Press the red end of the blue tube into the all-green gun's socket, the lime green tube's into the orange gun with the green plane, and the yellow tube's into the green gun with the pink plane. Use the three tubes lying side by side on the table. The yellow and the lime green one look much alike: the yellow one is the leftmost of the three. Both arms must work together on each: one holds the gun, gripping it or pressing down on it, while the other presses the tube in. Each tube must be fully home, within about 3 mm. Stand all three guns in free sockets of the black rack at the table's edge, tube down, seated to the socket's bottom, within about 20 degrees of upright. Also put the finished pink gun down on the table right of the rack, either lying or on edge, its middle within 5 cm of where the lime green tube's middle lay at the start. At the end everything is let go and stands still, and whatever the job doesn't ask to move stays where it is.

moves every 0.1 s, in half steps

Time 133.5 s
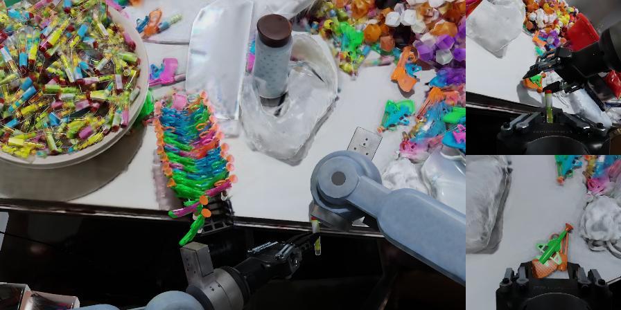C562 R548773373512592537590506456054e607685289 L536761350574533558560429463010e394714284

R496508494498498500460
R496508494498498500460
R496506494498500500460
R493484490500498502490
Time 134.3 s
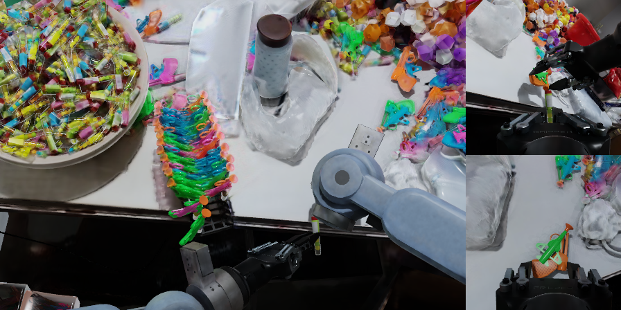C562 R547768371511592537590506457054e609684288 L536761350574533558560429463010e394714284

R496502498
hold
hold
R492488497507492508490
R486478495513486515490
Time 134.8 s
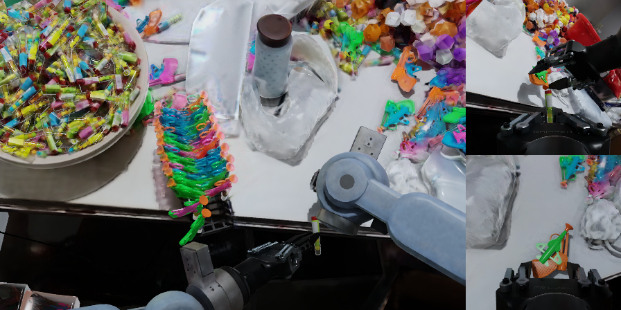C562 R546767371506591540591511460054e611684286 L536761350574533558560429463010e394714284

R491484493509490509490
R485488489511486511490
R477484492518478521490
R485486487518476523490
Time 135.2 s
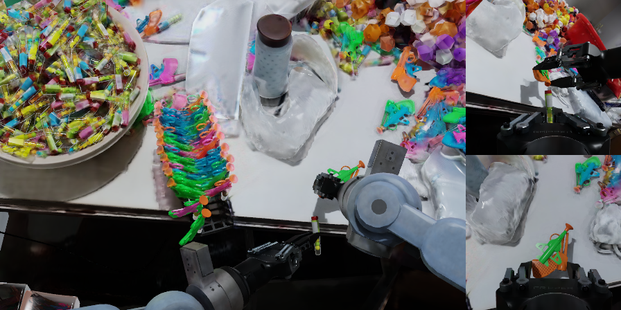C562 R544764370490586550593526474054e620685277 L536761350574533558560429463010e394714284

R481486485518476521490
R479484488520478521490e546524438
R479484488520478523490e541524437
R479486486518476523490
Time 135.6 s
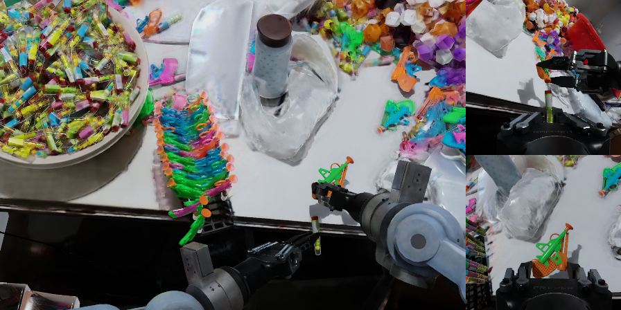C562 R540760369468575559590543495054e629688265 L536761350574533558560429463010e394714284

R483486487518476523490
R483484487520478523490
R487486487518480521490
R483486487518478521490
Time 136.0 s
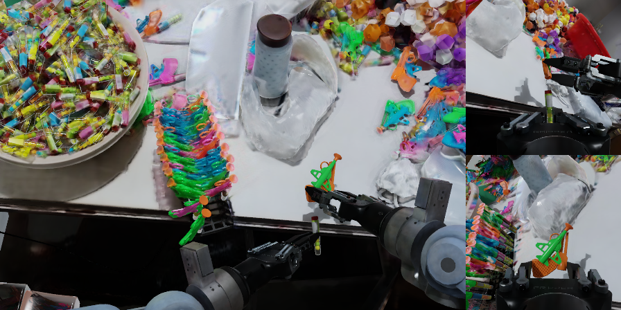C562 R535755367446558561581556518054e634690255 L536761350574533558560429463010e394714284

R487488491518478521490
R491492493518480521490
R492490495520480521490
R491490493518478521490
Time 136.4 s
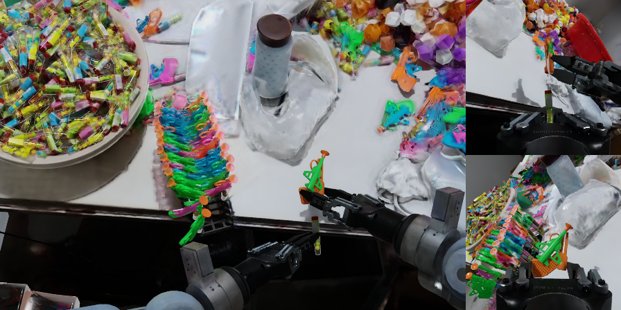C562 R531751365428539557566564539054e635693251 L536761350574533558560429463010e394714284

R492490495518480521490
R492490499518482521490e492532505
R490494495515480519490e489534509
R496496500511488513490
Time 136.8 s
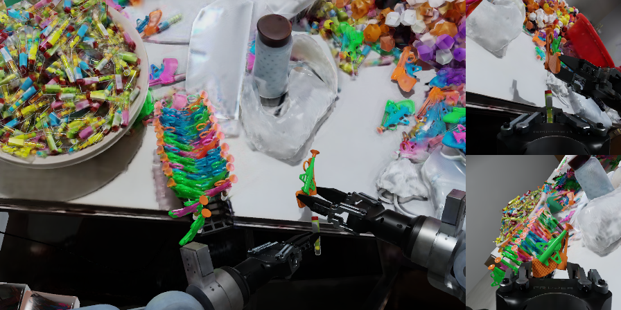C562 R529749363416522550550566556054e634697252 L536761350574533558560429463010e394714284

R502500504504498506490 L500496506
L499494512
L499490516
L501488514
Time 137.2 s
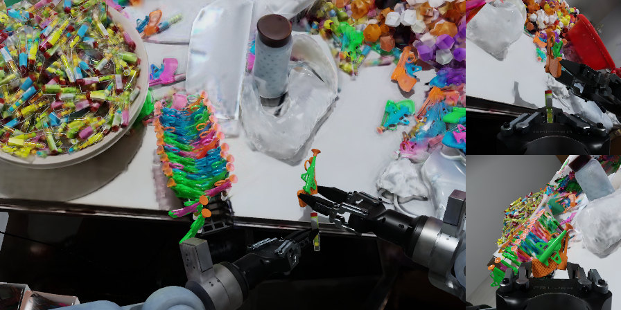C562 R529749364416520550549566557054e634698252 L536761351574533558560429463010e394714284

L501490512
L503492508
L503492508
L503492508
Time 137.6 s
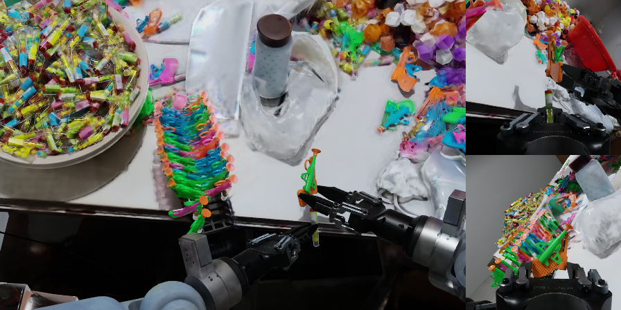C562 R529749364416520550549566557054e634698252 L535760353574533558561429463010e394713285

L503490508
L503490508
L503490510
L503492508
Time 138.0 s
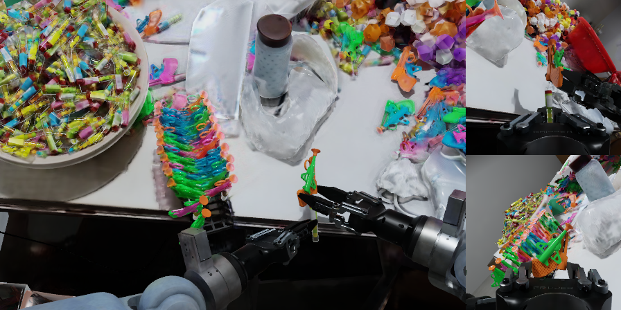C562 R529749364415520550549566557054e634698252 L535759355574533559561429463010e395713285

L504492506
L504492506
L505490508
L505490510
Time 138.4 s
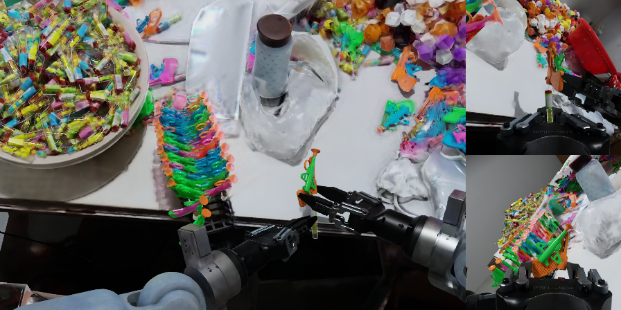C562 R529749364415520550549566557054e634698252 L535758356574533559561429463010e395713285

L505490510
L504492506
L504494502
L502496502
L504496502
L502496502
L502496502
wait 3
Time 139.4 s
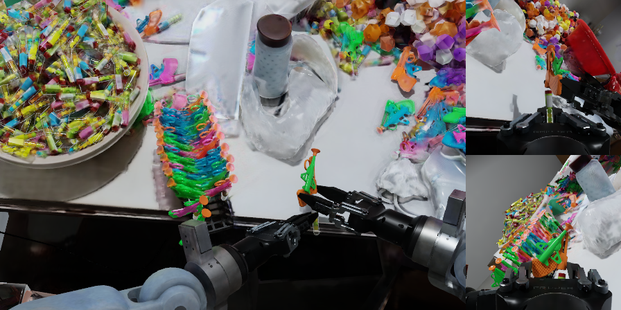C562 R529748364415520550549566557054e634698252 L535757357574533558560429463010e395712286

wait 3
L500498502
L500496504
L500494506
L499492508
L499492510
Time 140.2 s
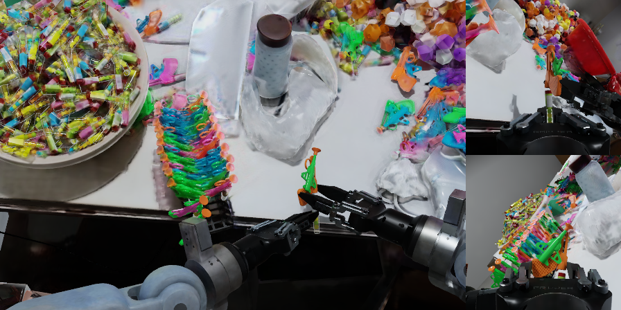C562 R529748364416520550549566557054e634698252 L536757358574533558560429463010e395712286

L499492512
L499492510
L499492512
L497490514
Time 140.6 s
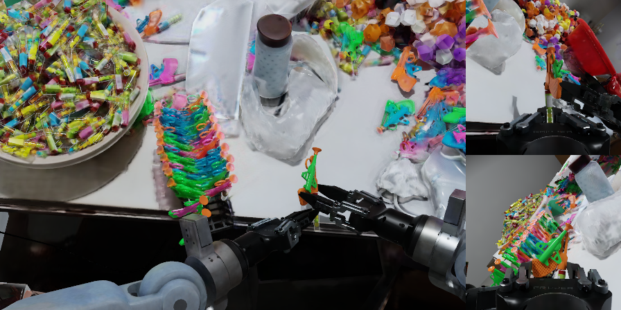C562 R530748364416520550549566557054e634698252 L536756358575534557560429463010e395712286

L497488514
R496500496 L497488516
R496502496 L495488518
R496502496 L495488516
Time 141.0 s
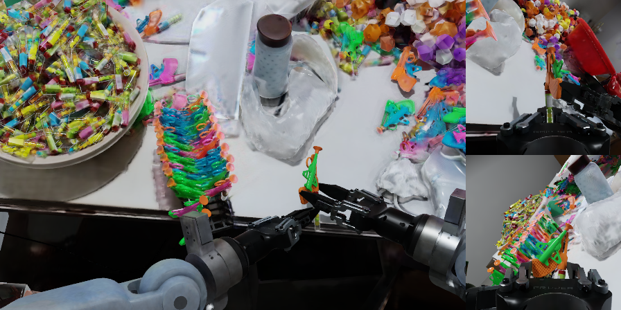C562 R530748364416520550549566557054e634698252 L536756359575534557560429463010e395711287

R496502494 L495490514
R496502496 L496496504
R496502496 L496498500
R496502494 L496500498
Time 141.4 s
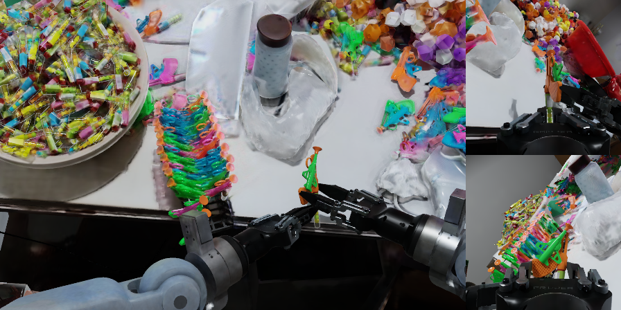C562 R530748364416519550549566557054e634698252 L536755359575533558560429463010e395711287

R496502496 L498502496
R496502496
R498502496
R498502498
R498502498
R498502498
R498502498
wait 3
R496496494514498501490 L496498500514498499492
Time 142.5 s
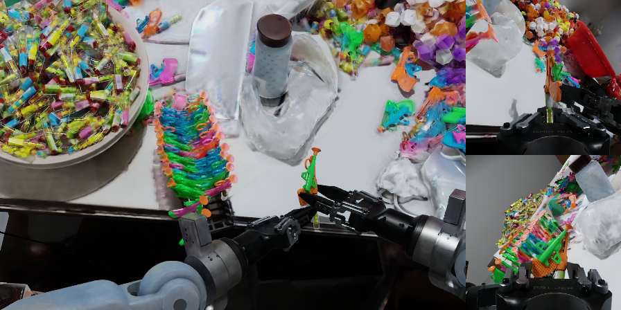C562 R529748364415518550549565559054e634699252 L535755359574531559560430461010e395712286

R491492491528496502490 L492494501528496502492
R491498485530496504490 L490502495530496504492
R491496487530496504490 L492500497530496504492
R491498487530496504490 L492500497530496504492
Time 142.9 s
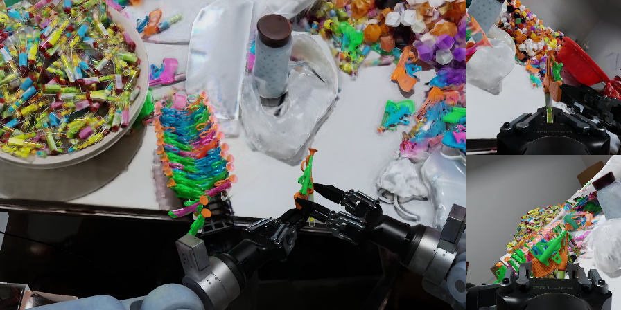C562 R527745362414504550545550574054e633702252 L533753359572517568563442448010e395714285

R493498488530496504490 L492500499530496504492
R493500488530496502490 L494500498530498504492
R493498488530496502490 L494498500530498504492
R493498488530496504490e484538501 L494496500530496504492e509536481
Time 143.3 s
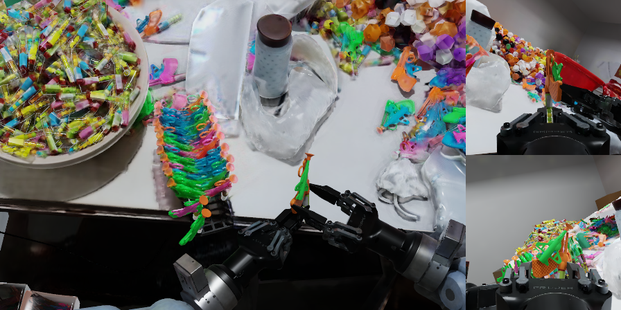C562 R526743359412490547542532585054e630707254 L531752359570503571566458437010e396717284

R493500488530496504490e482542501 L494498500530496504492e508544475
R493500490530496504490 L492496501530496502492
R493498492532496504490 L492494503530496502492
R495500492532498502490 L494494502530496504492
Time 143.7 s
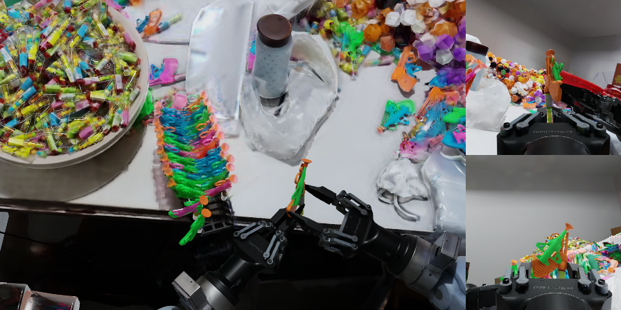C562 R524741357411477540539512592054e626714255 L529750359568487572568476431010e398724280

R495502492530498502490e474550498 L494498500530496504492e514546471
R500504496516498501514e481544489 L498500500516498501492e507544465
R502508500504500502512 L502504502
R516504497502500500510 L504498502
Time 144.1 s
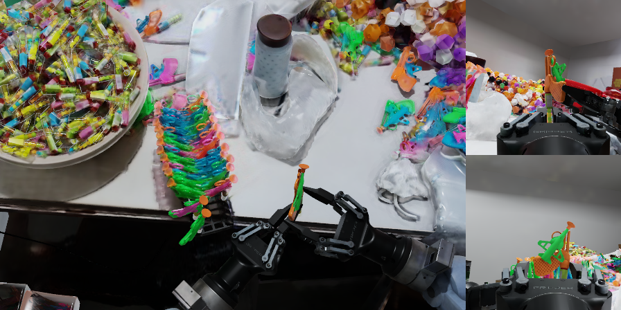C562 R522742355411472536536503593064e623721255 L528750359567480571569483430010e399730276

R528506496
R530508498e502518472 Le502524476
R530506500e500524468 L488506501504490504492e503536464
R532502500 L476512500506478506492
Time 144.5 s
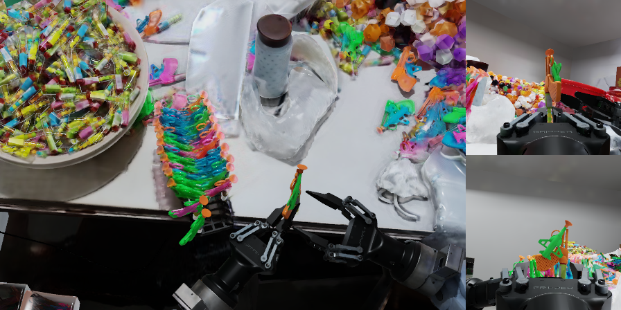C562 R526743353410472535536502593065e623723251 L526750359564479574573487433010e399733272

R532506500 L478514496506478506492
R524504504 L479512493506480504492
R517500507e497516484 L476514496506478506492e513536463
R511498507e495520482 L477516494506480506492e515538461
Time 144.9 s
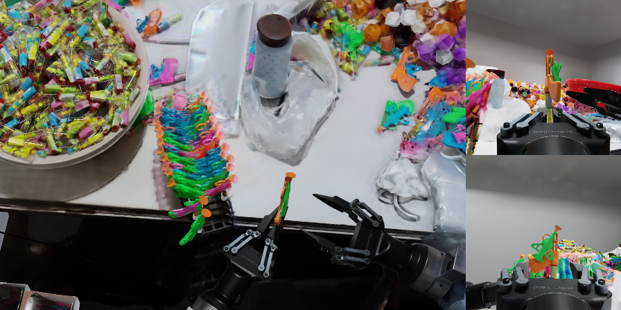C562 R529744352410473535536502593065e624724249 L521751358553476581583495444010e401739267

R499506508497502492460 L474514496506480504492
R489514509495500482460 L476516500506480506492
R487510509494500478471 L478516500506480506492
R491504509497500484490 L484512499504486504492
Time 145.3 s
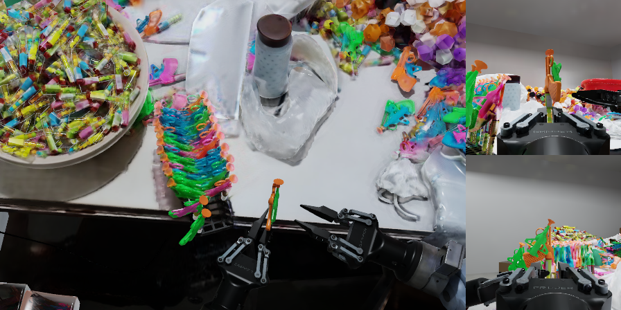C562 R526748353408484536536502593027e625723248 L517753358543473586589500455010e404744263

R490504507499498486500e502496500 L484514499502486504492
R487512509497498480500e502496502 L478512500504482506492e518524475
R485510513495500480500 L478514496506480506492e522528470
R491502509497500486500 L480514499504484504492
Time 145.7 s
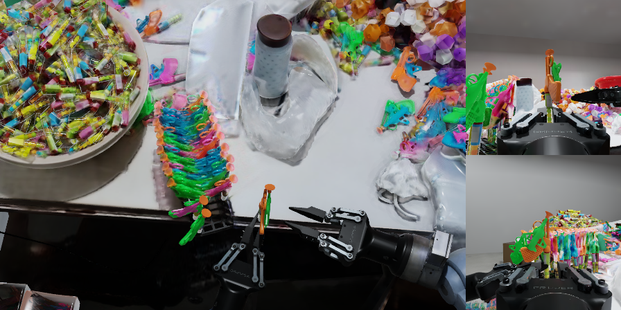C562 R521751354406498533533501594025e625721250 L512754357533470589594505467010e408748258

R491504509497498486500 L482514499504486504492
R489514509495498480500 L476512500506482506492
R485510511496498478500 L478516498506480506492
R489504509499498484500 L484512499504486504492
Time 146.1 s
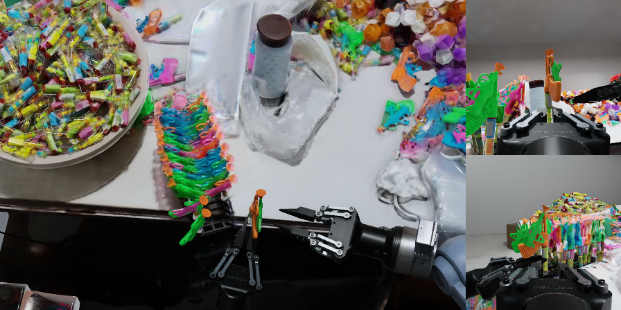C562 R517754354406513531531501595025e626718252 L508756356524466591597510478010e411751256

R489504511497500486500 L482512501502488504492
R487512511495500482500 L476512502502488504492
R483508509497498482500 L478514502502488502492
R487504509499498484500 L480512501502490502492
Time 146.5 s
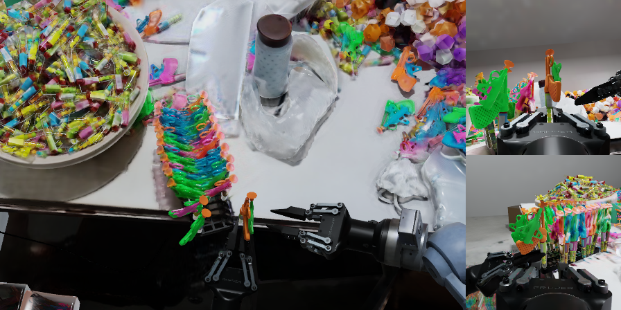C562 R514757355407524529530501595025e626716255 L504757357518464592598511486010e413752255

R489504509499498486500 L484510503502494502492
R491504509497498488500 L482510505e499506482
R491504511497500488500 L482508507e497506480
R493504511499500488500 L482508505
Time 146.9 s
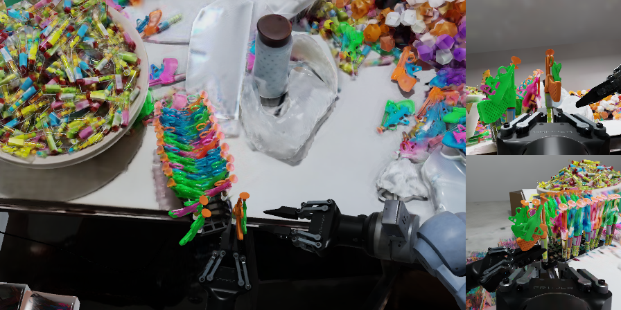C562 R511760355410535526528501596025e624714259 L501759357516463592599512488010e413753252

R493502509499498490500 L484506505
R495502508499500492500 L484508505
R499500508500500494500e494504506 L488508505
R499500508500500494500 L492506503
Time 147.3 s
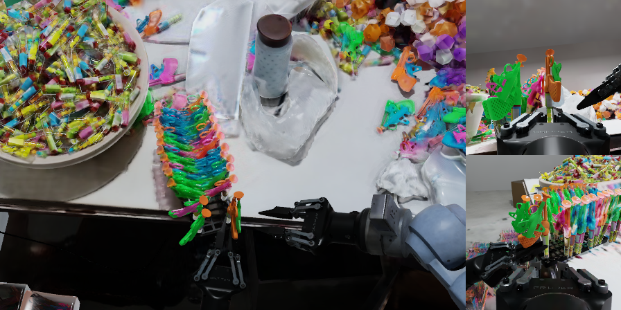C562 R509762355412541524526500596025e623714261 L499759358516463592599512488010e412753252

R497500510500502494500 L496504502
R497502510500502494500 L496504502
R497498508500500494500 L498504502
R497500508500500494500 L498504502e503506488
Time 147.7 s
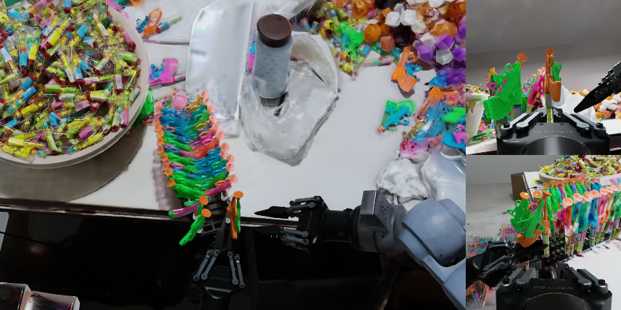C562 R508763356414546523526501597025e622714263 L499759358516463592598512488010e412753252

R497500508500500494500 L498504502e503506488
R496502506500500494500 L498504500
R497500508500500494500
R497500510499500492500
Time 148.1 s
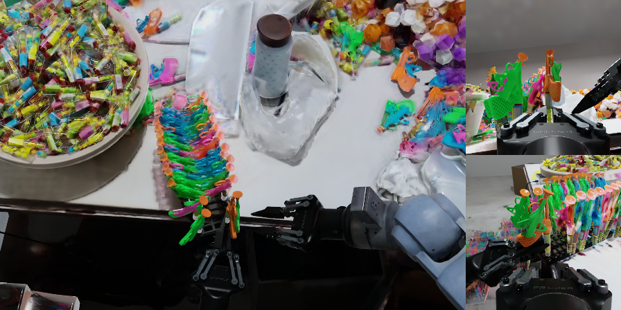C562 R507764356416549522525501597025e621713265 L498760358516463592599512488010e412753251

R497500510499500492500
R501498510
R503498508
R507498508
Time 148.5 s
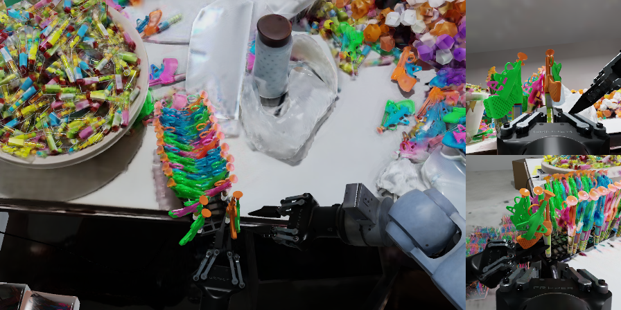C562 R505764356417553521525501597025e620713267 L499760358516464592599512488010e412753251

R507498508
R507498508
R507498508
R507498508
R505498508
R504498506
R502498504
R502498504
R502498504
R502498504
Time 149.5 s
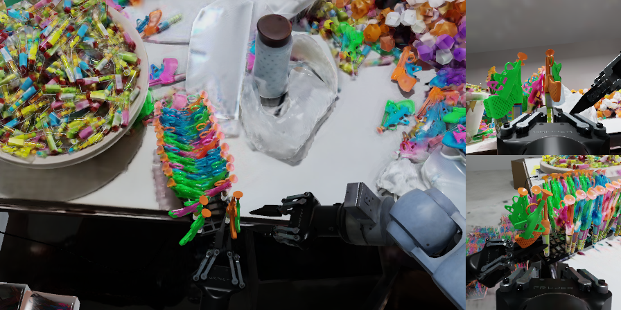C562 R506764357418553521525501597025e620713267 L499760358516464592599512488010e412753251

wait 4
L496502502
L494504502
L494504502
L494506502
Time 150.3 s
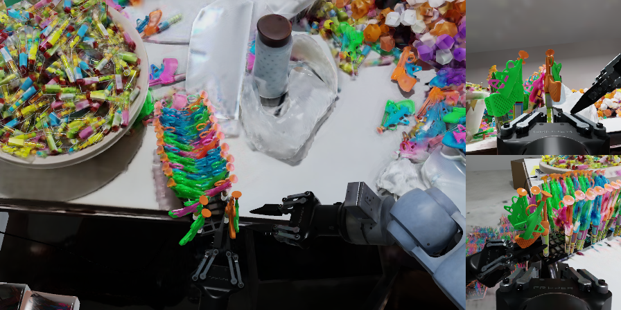C562 R506764357418552521525500597025e620712267 L498760358515464592599512488010e412753251

L496508502
L498510500
L500506500
L500506500
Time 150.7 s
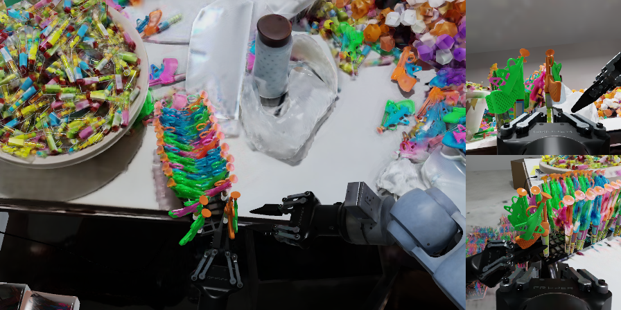C562 R506764357418552521525500597025e620712267 L498761359515463592599512488010e413754251

L498506500
L498506500
L498506500
L498506500
L500506500
L500506500
L498504500
L498504500
L500506500
L500506500
L498504500
L500506500
L502506498
L502506498
L504506498
L506506498
L506506496
L506506496
L506506496
L508506495
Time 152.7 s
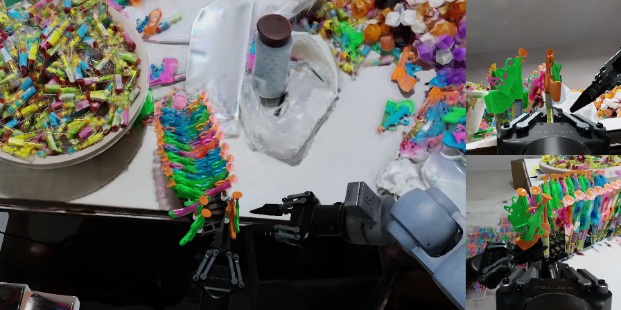C562 R506764357418552521525500597025e620712267 L498761359515463592599512489010e413754251

L508506495
L506508496
L504510496
L502514498
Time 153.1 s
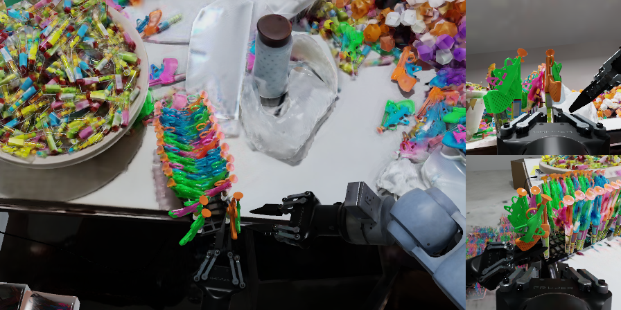C562 R506764357418552521525500597025e620712267 L499761359515463591599512489010e414754251

L500516498
L500516498
L500518498
L500520498
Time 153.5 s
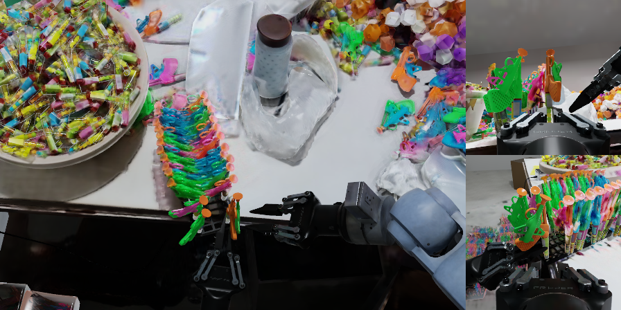C562 R506764357418552521525500597025e620712267 L499761358515462591599511488010e414754251

L500520498
L500520498
L500520498
L500520498
L500520498
L500520498
L500520498
L500520498
L500520498
L500520498
L500520498
L500520498
L500520498
L500514498
L500510498
L500508498
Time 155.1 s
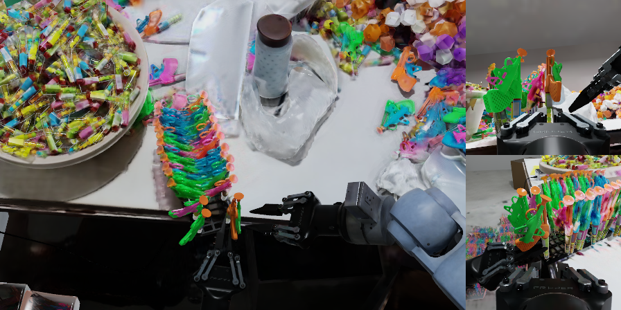C562 R506764357418552521525500597025e620712267 L499761359515462591599512489010e414754251

L502504496
L502506496
L502506496
L502506496
L502508496
L502510496
L502512496
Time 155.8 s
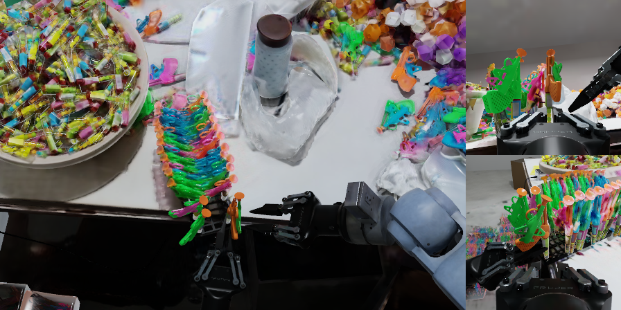C562 R506764357418552521525500597025e620712267 L499761358515463592599512489010e414754251

L500514498
L500518498
L498520498
L498522500
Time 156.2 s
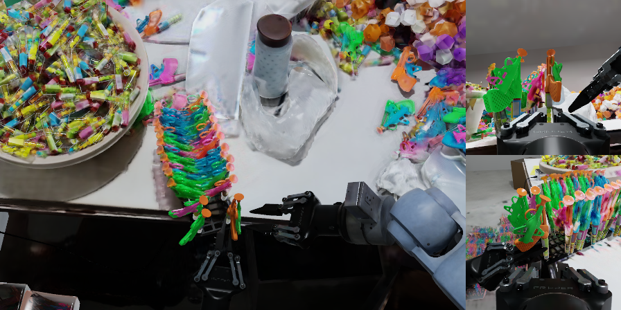C562 R506764357418552521525500597025e620712267 L499762358515462591599512488010e414754251

L498520500
L500510500
L500506500
L500506500
L500506500
L500506500
L500506500
L500506500
L500506500
L500506500
L500506500
L500506500
L500506500
R506496498 L500504500498498502514
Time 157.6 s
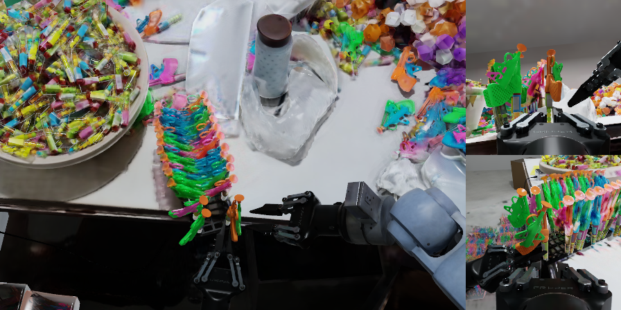C562 R506764357418553521525500597025e621712267 L499763358515463592599512488010e414754250

R514492495 L500504500498498502514
R516488493 L497506488500500500511
R511488491 L498500476
R507490491 L496502474
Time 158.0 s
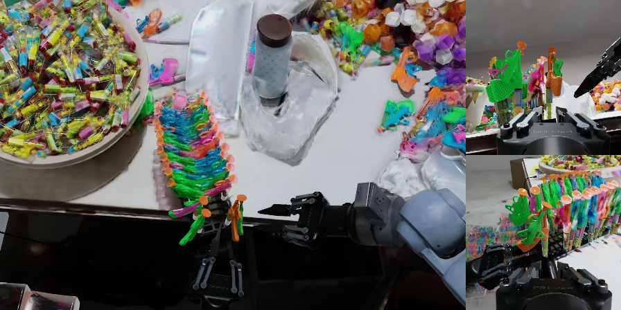C562 R510763356418553522526500597025e622711265 L498766356515464592598513489022e414755249

R504494494 L496500474
R502494496 L496500474
R502494496 L498502472e498506470
R502494496 L498502472e498506468
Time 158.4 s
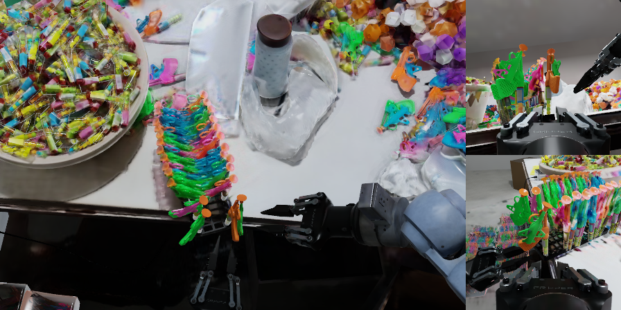C562 R511762356418553522526500597025e623711264 L497768350516464592598514488022e413755245

R502494496 L494500474
R502494496 L496498474
R502494496 L496498476
R504494496 L496488476
